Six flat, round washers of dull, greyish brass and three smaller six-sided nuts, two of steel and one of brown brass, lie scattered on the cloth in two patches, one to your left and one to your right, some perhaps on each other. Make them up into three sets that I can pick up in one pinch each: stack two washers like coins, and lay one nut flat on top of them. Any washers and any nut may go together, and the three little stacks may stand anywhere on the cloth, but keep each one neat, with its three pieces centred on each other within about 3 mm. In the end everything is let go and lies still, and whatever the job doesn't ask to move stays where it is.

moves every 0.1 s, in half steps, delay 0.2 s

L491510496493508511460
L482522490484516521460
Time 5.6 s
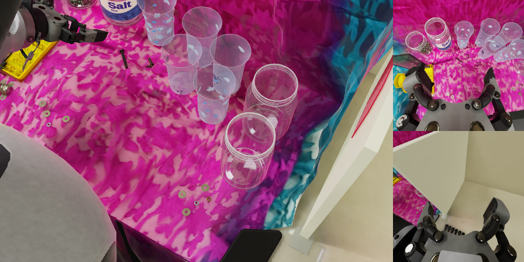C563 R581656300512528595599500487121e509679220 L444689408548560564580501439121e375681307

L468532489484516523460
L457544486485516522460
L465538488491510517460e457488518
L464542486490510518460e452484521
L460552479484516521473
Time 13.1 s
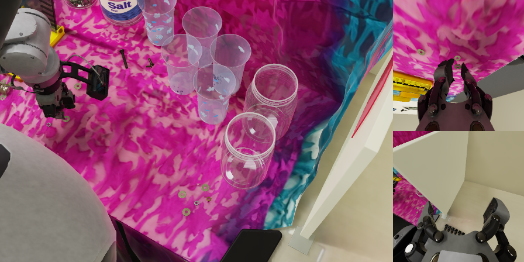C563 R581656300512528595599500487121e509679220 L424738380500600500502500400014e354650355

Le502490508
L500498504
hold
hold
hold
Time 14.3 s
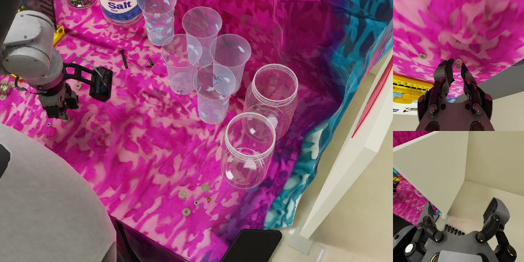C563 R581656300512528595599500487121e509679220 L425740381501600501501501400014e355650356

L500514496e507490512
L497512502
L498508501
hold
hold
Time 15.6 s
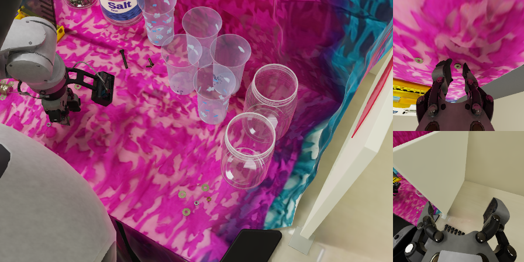C563 R581656300512528595599500487121e509679220 L426743381501600501501501400022e356649357

hold
L500492500
L500486500
L492478498500514500494
L484476496500530500494
L475484494500530500500
L474494492500520500500
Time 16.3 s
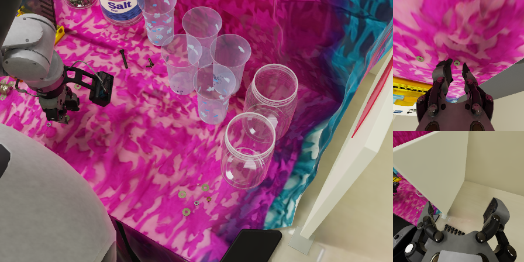C563 R581656300512528595599500487121e509679220 L424739380501600500490500401018e354648357

L476498491501516502500
L480500489500514500500
L483500491500510500500
L483500494498512501500
L486502492498518501500e493486504
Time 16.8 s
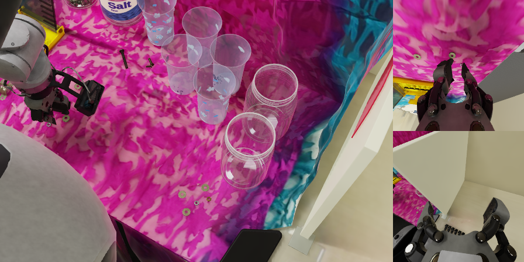C563 R581656300512528595599500487121e509679220 L419738378501600501475501403017e350644357

L485502495500518500500
L488500495500518500500
L492500498501508502500
hold
hold
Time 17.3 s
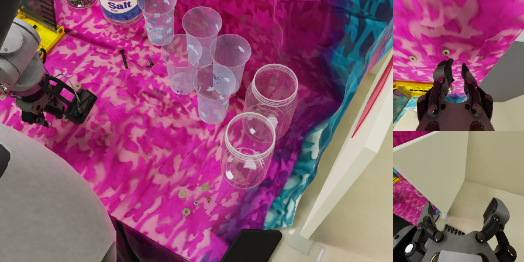C563 R581656300512528595599500487121e509679220 L417739377500600500462500407017e348642357

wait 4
L499514498
L498528497
L497528495
L498518497
L499510498
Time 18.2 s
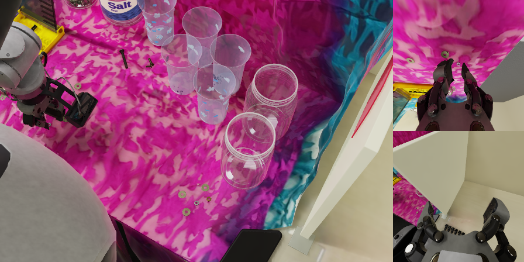C563 R581656300512528595599500487121e509679220 L416742376500600500462500407017e349643357

L499508498
L499506498
hold
L500502500500500500483
L499502498500500500483
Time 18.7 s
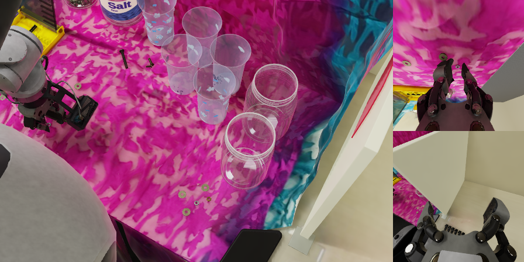C563 R581656300512528595599500487121e509679220 L416744376500600500462500407017e349643357

L499502498499500498493
L500502500500500500493
L497502499500500500493
L499494498
L499488498
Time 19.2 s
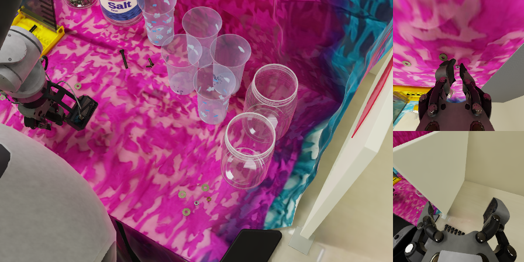C563 R581656300512528595599500487121e509679220 L416744376501600500462501407008e349643357

L507480505500516500493
L516474511500530500493
L534470519502534499493
L547466521502536499493
L538480517502528499493
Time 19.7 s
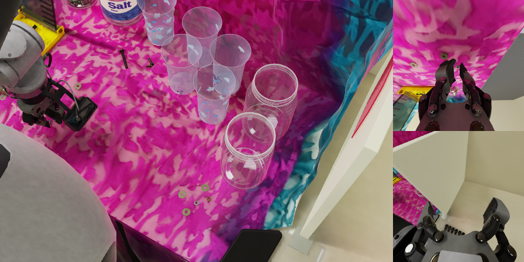C563 R581656300512528595599500487121e509679220 L419739377500600499447499415008e350642358

L522494515502520499493
L512502509500520500493
L512500509502518499493e516482519
L507500505502508499493e510482517
L500496507
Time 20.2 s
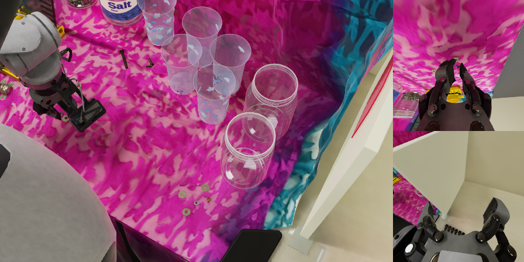C563 R581656300512528595599500487121e509679220 L426738379501600499430500429008e355643361

L499498505
L499498505
L499498503
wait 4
L500508500
L498514501
L499514498
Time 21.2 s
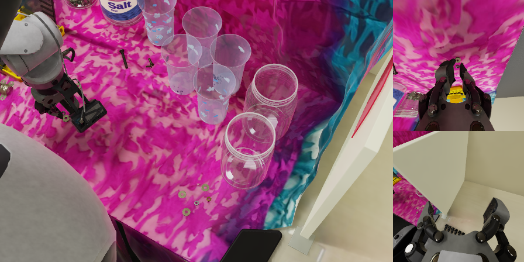C563 R581656300512528595599500487121e509679220 L426737380501600500429501429008e356641363

L501512497e512488512
L502514499e514486515
L499512503
L501512502
L502514499
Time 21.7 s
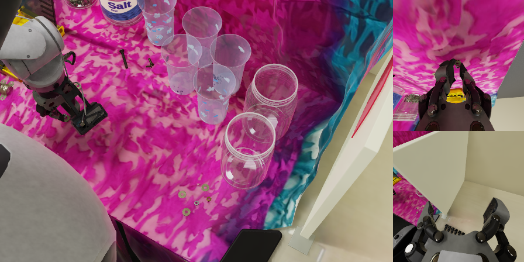C563 R581656300512528595599500487121e509679220 L425741380501600500429501429008e357640364

L499510498
L498504497e507492508
L501502497e507490508
hold
hold
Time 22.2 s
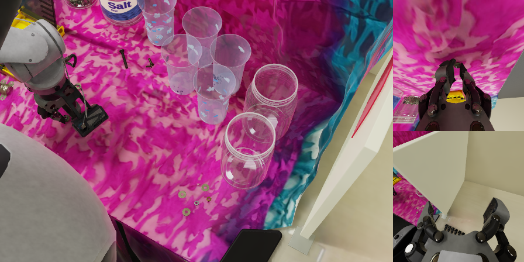C563 R581656300512528595599500487121e509679220 L426742380501600500429501429008e358639365

hold
hold
hold
L500500500500500500514
L500500500500500500507
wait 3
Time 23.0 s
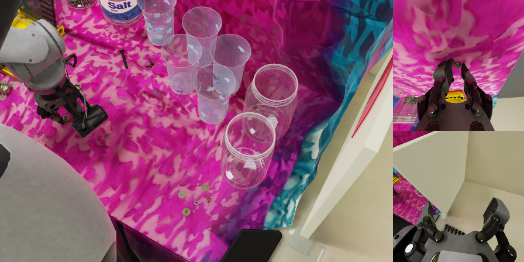C563 R581656300512528595599500487121e509679220 L426742380501600500429501430015e359639365

hold
L500494500
L500486500
L502480511500512500507
L503476521500524500507
L508480546502526499505e520468523
L509488562502522499500e530466527
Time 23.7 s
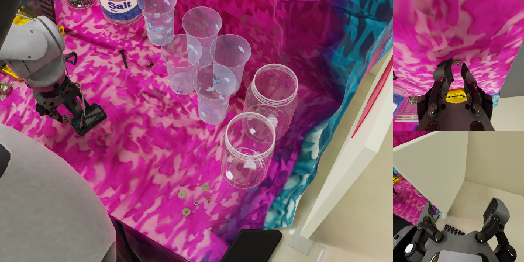C563 R581656300512528595599500487121e509679220 L426739381501600499423500436020e359637367

L505492553504514502500
L505498541501512502500
L507502535500514500500
L504502539503510501500e529476518
L504502530501510502500e530474520
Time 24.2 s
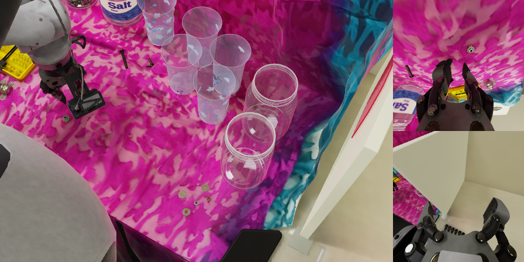C563 R581656300512528595599500487121e509679220 L428738393501600499414501449021e364632371

L501500525501510502500
L500500521501508502500
L503502517501508502500
L502502515500510500500e527472514
L502502515500510500500e530466515
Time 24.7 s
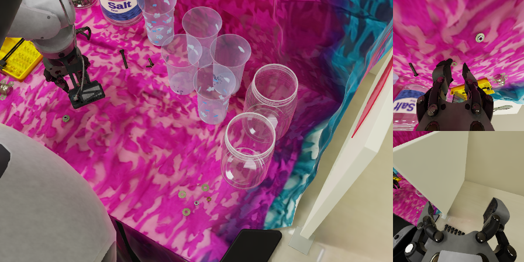C563 R581656300512528595599500487121e509679220 L430738398500600499410500456021e370628374

L496500521504512502500
L499502514503508501500
L499502505
Le512488505
Le509488504
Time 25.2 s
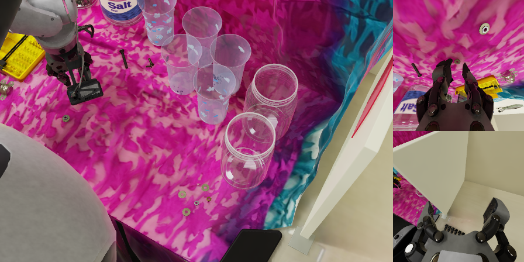C563 R581656300512528595599500487121e509679220 L430739401501600500407500462021e374624376

hold
hold
hold
hold
hold
